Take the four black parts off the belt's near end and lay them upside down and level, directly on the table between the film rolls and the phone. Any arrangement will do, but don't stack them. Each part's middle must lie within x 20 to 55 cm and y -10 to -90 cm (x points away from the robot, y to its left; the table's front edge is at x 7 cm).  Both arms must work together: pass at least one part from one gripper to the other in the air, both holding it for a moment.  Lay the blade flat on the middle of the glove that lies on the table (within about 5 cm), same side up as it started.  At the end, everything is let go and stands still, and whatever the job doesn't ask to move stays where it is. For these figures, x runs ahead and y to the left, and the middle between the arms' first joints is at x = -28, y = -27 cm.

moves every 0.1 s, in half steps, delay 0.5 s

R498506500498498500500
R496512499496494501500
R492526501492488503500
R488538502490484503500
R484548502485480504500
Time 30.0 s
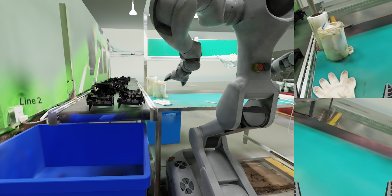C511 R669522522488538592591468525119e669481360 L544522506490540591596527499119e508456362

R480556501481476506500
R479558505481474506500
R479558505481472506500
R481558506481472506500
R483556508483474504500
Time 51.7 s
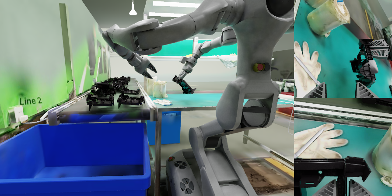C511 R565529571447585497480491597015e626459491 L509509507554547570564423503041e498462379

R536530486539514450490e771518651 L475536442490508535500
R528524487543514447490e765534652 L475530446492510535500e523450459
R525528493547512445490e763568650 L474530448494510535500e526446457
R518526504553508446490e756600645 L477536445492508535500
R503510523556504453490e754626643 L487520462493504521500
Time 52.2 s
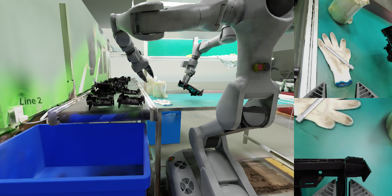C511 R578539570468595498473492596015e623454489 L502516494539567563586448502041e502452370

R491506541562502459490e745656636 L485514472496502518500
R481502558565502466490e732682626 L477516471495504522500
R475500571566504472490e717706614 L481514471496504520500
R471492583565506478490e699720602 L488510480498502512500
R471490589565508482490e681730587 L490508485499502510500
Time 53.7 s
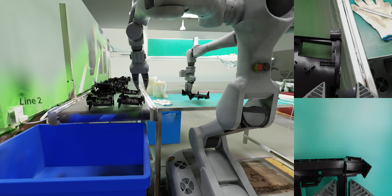C511 R586554566496600508470491595014e645438506 L491528473506585552600497493041e513442355

R499506496521506491490e528632489
R497506494521506493490e528632489
R495504493521506493490e528632489
R495504493521506493490e528632489
R495504495521506493490e528632489
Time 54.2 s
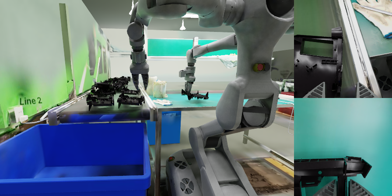C511 R587554568496599511472488595014e648443507 L490528472504586551600500492041e514442354

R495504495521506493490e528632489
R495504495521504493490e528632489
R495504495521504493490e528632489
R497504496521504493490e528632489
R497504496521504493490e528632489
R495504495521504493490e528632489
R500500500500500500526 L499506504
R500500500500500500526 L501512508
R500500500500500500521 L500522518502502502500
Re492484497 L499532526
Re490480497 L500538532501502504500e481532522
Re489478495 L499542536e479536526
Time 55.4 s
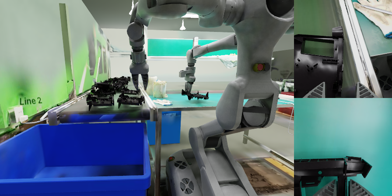C511 R587555568496599511473488595016e648443507 L490529472504586551600500492041e514443354

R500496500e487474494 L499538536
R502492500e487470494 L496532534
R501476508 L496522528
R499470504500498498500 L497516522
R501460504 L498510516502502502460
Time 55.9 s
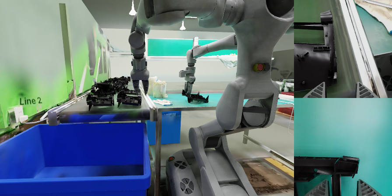C511 R587555568496599511473488595038e648443507 L490536475503586551600502491041e512446356

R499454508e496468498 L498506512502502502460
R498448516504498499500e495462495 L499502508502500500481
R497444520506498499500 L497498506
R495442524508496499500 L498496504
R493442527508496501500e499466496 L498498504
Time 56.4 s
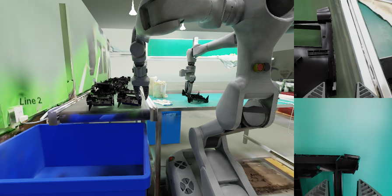C511 R587552568496599510473490596038e647438507 L491546482502586551600503491030e507451362

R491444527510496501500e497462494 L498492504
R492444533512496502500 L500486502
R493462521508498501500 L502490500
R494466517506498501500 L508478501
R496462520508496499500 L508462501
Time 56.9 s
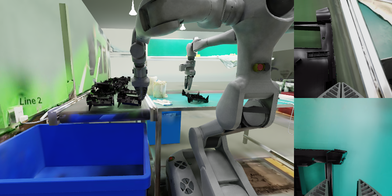C511 R587540571496599512471487595038e647433507 L490547482502586552600503491000e507451362

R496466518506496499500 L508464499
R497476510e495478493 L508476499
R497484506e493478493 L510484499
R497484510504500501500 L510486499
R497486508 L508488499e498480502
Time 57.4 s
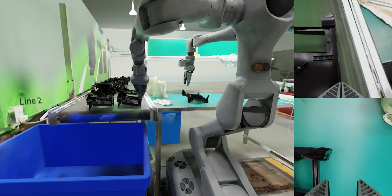C511 R585531577495598518469481593038e647428506 L489542483501585552600504491000e507451362

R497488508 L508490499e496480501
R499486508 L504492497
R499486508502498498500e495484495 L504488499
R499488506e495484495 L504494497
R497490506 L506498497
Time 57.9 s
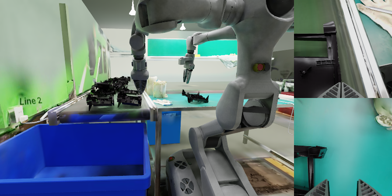C511 R585527579495598520469479593038e647426506 L489536483501585552600504491000e507449361

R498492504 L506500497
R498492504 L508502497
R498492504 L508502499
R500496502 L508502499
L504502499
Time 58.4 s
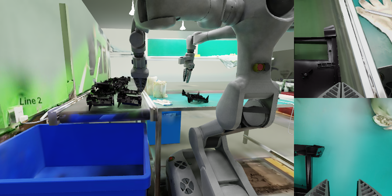C511 R585526580495598521468478592038e647425505 L489534483501585552600504491000e507447361

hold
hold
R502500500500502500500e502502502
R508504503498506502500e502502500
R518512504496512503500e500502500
